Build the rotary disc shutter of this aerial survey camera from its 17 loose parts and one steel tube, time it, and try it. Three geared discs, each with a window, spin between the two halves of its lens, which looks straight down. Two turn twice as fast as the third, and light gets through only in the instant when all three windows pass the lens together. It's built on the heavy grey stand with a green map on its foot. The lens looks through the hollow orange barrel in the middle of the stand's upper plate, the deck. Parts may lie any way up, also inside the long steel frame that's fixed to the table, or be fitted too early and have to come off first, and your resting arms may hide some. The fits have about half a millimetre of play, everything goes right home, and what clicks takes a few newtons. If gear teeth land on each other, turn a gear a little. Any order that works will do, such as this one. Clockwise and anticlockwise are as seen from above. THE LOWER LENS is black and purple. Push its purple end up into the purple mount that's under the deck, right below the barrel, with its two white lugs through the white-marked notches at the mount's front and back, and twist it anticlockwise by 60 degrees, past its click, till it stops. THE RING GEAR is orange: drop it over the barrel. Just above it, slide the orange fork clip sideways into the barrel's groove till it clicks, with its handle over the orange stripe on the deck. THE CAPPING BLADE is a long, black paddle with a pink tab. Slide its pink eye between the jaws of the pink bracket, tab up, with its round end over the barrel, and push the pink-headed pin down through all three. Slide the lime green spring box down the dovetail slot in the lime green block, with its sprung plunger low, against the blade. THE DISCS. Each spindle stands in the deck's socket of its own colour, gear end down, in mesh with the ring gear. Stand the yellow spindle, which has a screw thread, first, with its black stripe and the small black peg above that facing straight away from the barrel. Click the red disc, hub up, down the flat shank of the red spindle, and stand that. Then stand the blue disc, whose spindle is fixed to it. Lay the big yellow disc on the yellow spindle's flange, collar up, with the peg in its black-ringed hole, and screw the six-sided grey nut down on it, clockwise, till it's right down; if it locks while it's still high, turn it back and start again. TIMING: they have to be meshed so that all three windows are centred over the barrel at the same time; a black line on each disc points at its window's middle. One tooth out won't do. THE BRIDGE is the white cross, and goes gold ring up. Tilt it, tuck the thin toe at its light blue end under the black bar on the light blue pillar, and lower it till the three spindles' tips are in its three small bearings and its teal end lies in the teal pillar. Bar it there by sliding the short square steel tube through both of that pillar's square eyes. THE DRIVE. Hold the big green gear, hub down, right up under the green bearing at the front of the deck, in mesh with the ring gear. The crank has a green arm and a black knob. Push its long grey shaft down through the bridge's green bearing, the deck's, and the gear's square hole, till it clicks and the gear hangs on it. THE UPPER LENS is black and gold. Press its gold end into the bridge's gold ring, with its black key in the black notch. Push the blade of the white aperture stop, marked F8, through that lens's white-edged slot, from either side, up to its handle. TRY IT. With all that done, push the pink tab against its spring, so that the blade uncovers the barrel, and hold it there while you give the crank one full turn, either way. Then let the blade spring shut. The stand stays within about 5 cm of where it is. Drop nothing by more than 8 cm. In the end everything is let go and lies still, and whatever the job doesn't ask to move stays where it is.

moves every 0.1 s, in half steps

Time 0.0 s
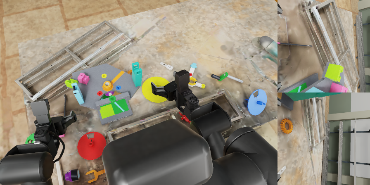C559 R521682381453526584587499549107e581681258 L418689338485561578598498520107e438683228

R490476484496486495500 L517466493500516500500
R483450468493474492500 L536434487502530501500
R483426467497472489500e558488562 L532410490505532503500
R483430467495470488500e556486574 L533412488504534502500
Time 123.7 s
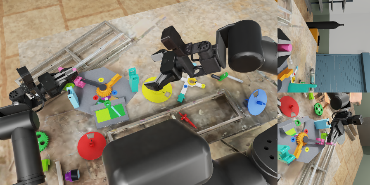C559 R501639352420558518521499598106e623608315 L435663371578502562562500422014e422671257

L501514498
L503514499
L503514499e489496494
L501510498e488496496
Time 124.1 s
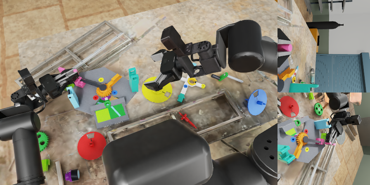C559 R501639352420558518521499598106e623608315 L435664371578502562562499422014e422671257

L500508500
hold
hold
hold
L500506500
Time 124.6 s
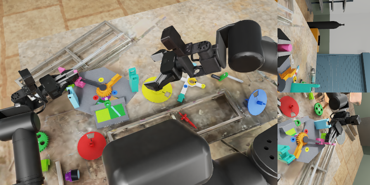C559 R501639352420558518521499598106e623608315 L435665371578502562562499422014e421671257

L500510500
L500514500
L499516502
L499518502
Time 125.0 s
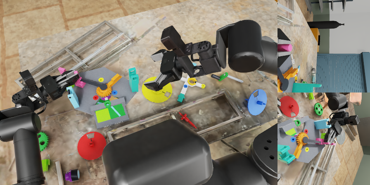C559 R501639352420558518521499598106e623608315 L435667371579502562562500421014e421671257

L499518502
L499512502
L499512502
L499504502
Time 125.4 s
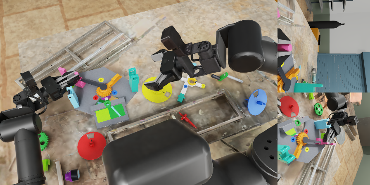C559 R501639352420558518521499598106e623608315 L435668371579502562562500421013e422671257

L499504502
L499504502
L499504502
L499504502
L499504502
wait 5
L499506502
L499506502
L499508502
L500510500
L499508502
L499506502
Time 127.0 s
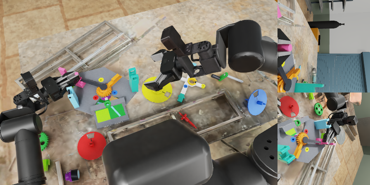C559 R501639352420558518521499598106e623608315 L435669371579502562562500421013e422671257

L499506502
L499506502
L500506500
L500506500
L499506502
L499506502
L499506502
L499506502
L499506502
L500506500
L500506500
L499506502498500499514
L499506502498500499508
L500506500498500499505
hold
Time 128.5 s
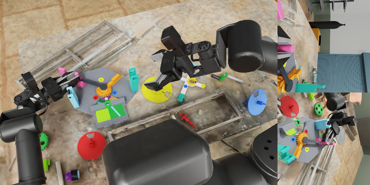C559 R501639352420558518521499598106e623608315 L435670371578502562562499422021e422671257

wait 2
L482498486
L465496473
L452498466
L453498464
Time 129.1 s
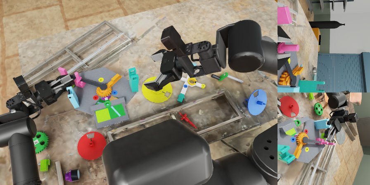C559 R501639352420558518521499598106e623608315 L429670366579502562562498421021e419671253

L461490453492488503500
L467482442486478506500
L478484446489484508500
L479488444488484505506
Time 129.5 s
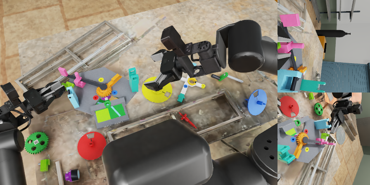C559 R501639352420558518521499598106e623608315 L423667356570510570571494430022e416672239

L476488438484480505506
L478490443487482507500
L480496442487482507505
L479502435484480505505
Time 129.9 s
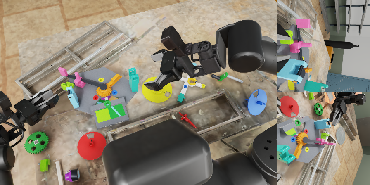C559 R501639352420558518521499598106e623608315 L418666344559521578581490442028e415672225

L481502445488484505500
L484506444488482505505
L481514436484478505500
L486510445488482505500
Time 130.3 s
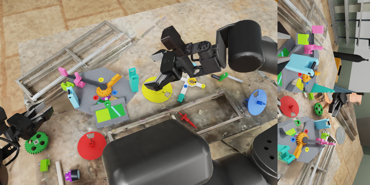C559 R501639352420558518521499598106e623608315 L415667333547531583588488455034e417672212

L487516446488482505505
L487524439484480505505
L489522447487482504500
L488524449488482505505
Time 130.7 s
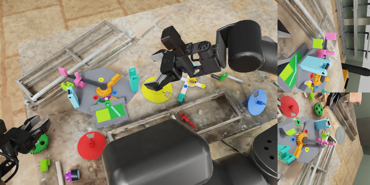C559 R501639352420558518521499598106e623608315 L412672322534540585594488468039e423671203

L487534442486480506500
L488532444486482506500
L489536447487482504505
L488540444486480506505
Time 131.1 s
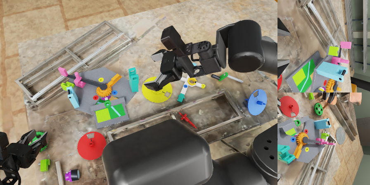C559 R501639352420558518521499598106e623608315 L410678313522549584597489481044e429671195

L490542445487482504500
L492544446487482504500
L490548445487480504500
L493548444487482504500e537478454
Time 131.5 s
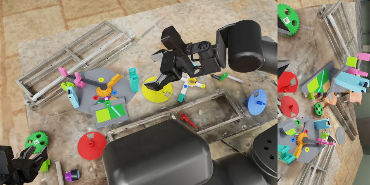C559 R501639352420558518521499598106e623608315 L408688300507558581600492498047e440668185

L490550445487482504500e534474457
L490552445485484503500
L492548451487484504500
L497530471492490503500
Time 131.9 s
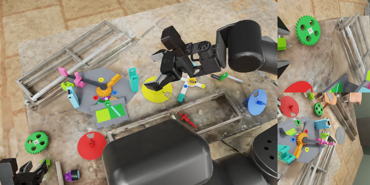C559 R501639352420558518521499598106e623608315 L406697290496566575599495510047e446664178

L499524477495492502500
L494524477495492502500e506482480
L497526476493494501500e501480480
L495522479495494502500
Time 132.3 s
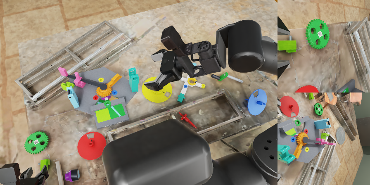C559 R501639352420558518521499598106e623608315 L405702286491569572599497515047e448661175

L495516484497494501500
L498516487496496500500
L495514488e490486488
L497514489497496501500e491482486
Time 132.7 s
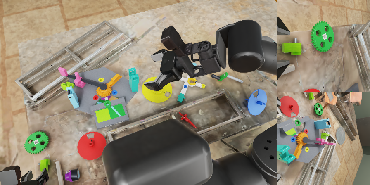C559 R501639352420558518521499598106e623608315 L404704284488570571598498519047e449659174

L496514487
L499512488497498501500
L499508493
hold
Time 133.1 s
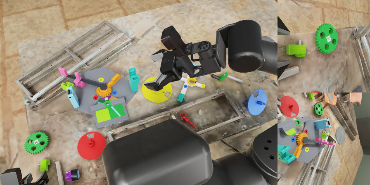C559 R501639352420558518521499598106e623608315 L404706282487571569598499520047e449658173

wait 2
L502514514496498500500
L502524526495498502500
L504514527496500503500
L502516519
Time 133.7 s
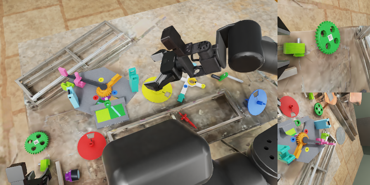C559 R501639352420558518521499598106e623608315 L404710285485573567598501521047e446662176

L497516519
L497514514
L498510512e484500505
L498510512e484500505
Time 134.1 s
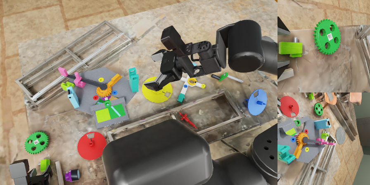C559 R501639352420558518521499598106e623608315 L404713288485573566598501522047e444663178

L498510512
L498510512
L497506510
L496504507
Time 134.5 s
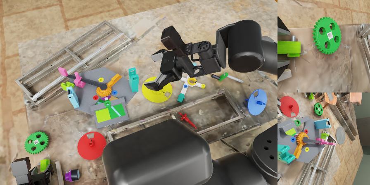C559 R501639352420558518521499598106e623608315 L404714290485573566598501521047e443664179

L496504507
L497504505500500500460
L498502504500500500460
L499500502502500501466
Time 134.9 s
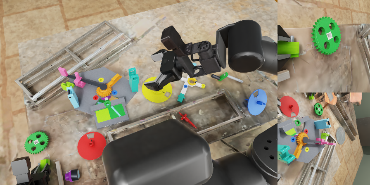C559 R501639352420558518521499598106e623608315 L403715291485573567598501521024e442664180

L500500500500500500478
L500500500500500500477
L500500500500500500477
hold
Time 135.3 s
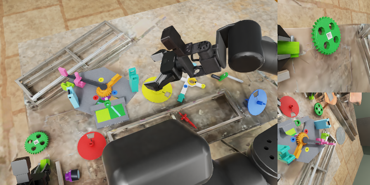C559 R501639352420558518521499598106e623608315 L403715291485573567598501521024e442664180

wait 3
L500476500
L500450500
L499452506502512513490
L497470510505524525490
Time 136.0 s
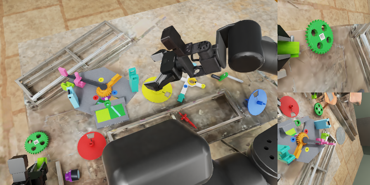C559 R501639352420558518521499598106e623608315 L403708291484572568598507516024e439662178

L507488504501528528490
L511494501501528525490
L510496503501530525490
L508498502500530527490
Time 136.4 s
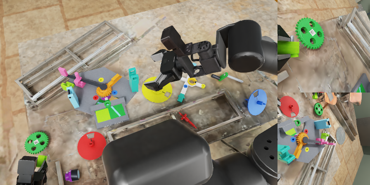C559 R501639352420558518521499598106e623608315 L403705292484567573596527496024e432652173

L510498503500528527490
L510498503501528525490
L507498504501528525490
L505500503500528527490
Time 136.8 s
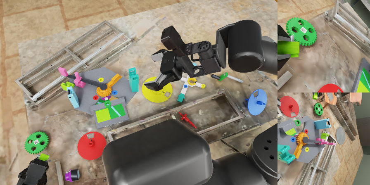C559 R501639352420558518521499598106e623608315 L404704294486563576586545478024e425644172

L507500504500528527490
L507500504500528527490
L506500505501528525490
L505500507502528526490
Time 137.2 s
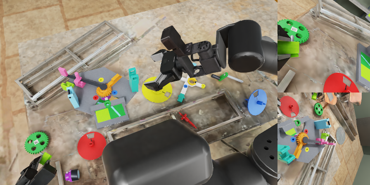C559 R501639352420558518521499598106e623608315 L406704295490561579572559464024e418639172

L503500506501526528490
L505502507501526528490
L505500507501528528490
L505500507500528527490
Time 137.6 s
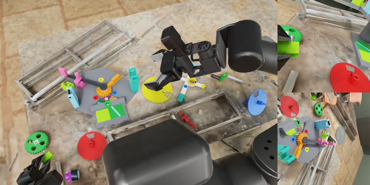C559 R501639352420558518521499598106e623608315 L407704296495558581547574451024e411634175

L503500506494524529490
L503502506489520530490
L507500508487518529490
L509498509487518529490
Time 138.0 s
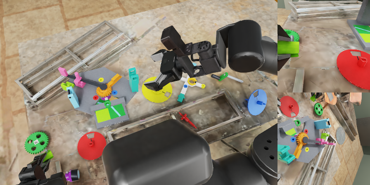C559 R501639352420558518521499598106e623608315 L407704298492563577522577440024e405630180

L509500509484518530490
L510500507484518530490
L510498507486518531490
L510500507484518530490
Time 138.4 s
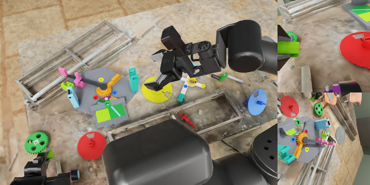C559 R501639352420558518521499598106e623608315 L407705299486569571496571430024e397626188

L510502507485518528490
L510500507485518528490
L509502505484518530490
L510500507486518531490
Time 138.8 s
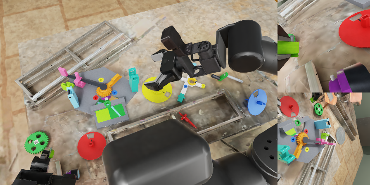C559 R501639352420558518521499598106e623608315 L408705300478573565472559425024e390623199

L511502506484518530490
L511502506485518528490
L508502506485518528490
L504504505484518530490
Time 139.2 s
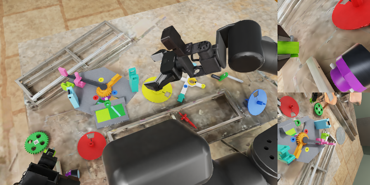C559 R501639352420558518521499598106e623608315 L409705301470574560450542424024e385619213

L503502506486518531490
L503502506486516531490
L504502505484516530490
L504502505484518530490
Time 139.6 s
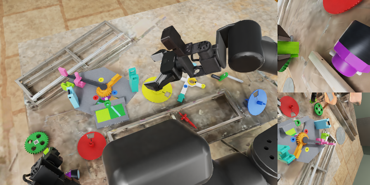C559 R501639352420558518521499598106e623608315 L410705302460573556434520427024e383617227

L503502506484518530490
L502504505484518530490
L502510505493512519490
L501516503499504506490
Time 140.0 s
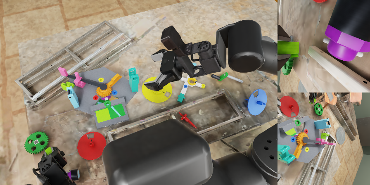C559 R501639352420558518521499598106e623608315 L410707303454570554425503433024e383616238

L500518500e504506527
L502514501499500502490e503506524
L500514500
L498514499
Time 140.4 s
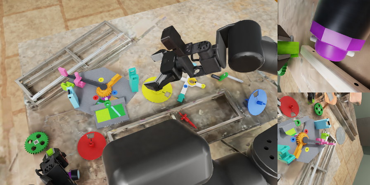C559 R501639352420558518521499598106e623608315 L410710303453570554425501433024e383618241

L499512502
L501508503
hold
hold
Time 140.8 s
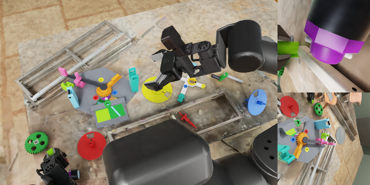C559 R501639352420558518521499598106e623608315 L410711304453570554426502433024e384619243

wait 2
L501500498499502502516
L501500498499502502516
L500500500500500500513
hold
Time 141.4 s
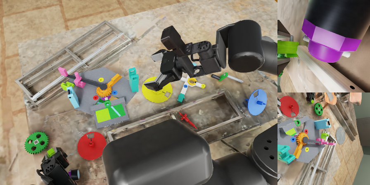C559 R501639352420558518521499598106e623608315 L410712303453570554425501434038e384619242

hold
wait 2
L511484488
L520468474
L527462469
